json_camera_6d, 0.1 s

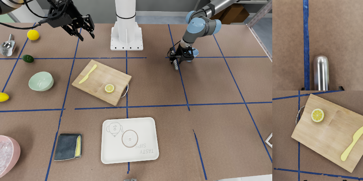R -247 -269 575, 21 39 89, -98 13 18, 60. L 302 -213 867, -5 42 91, -100 2 -6, 59. Camera 703, 5 -42 -91
{"right": {"position": [-0.247, -0.269, 0.575], "rotation": [0.045, 0.911, -0.410, -0.976, 0.128, 0.176], "gripper": 0.060}, "left": {"position": [0.302, -0.213, 0.867], "rotation": [0.045, 0.906, -0.420, -0.998, 0.022, -0.060], "gripper": 0.059}}

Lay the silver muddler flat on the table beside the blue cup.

{"right": {"position": [-0.247, -0.269, 0.575], "rotation": [0.045, 0.911, -0.410, -0.976, 0.128, 0.176], "gripper": 0.060}, "left": {"position": [0.303, -0.227, 0.842], "rotation": [0.046, 0.906, -0.421, -0.998, 0.022, -0.060], "gripper": 0.060}}
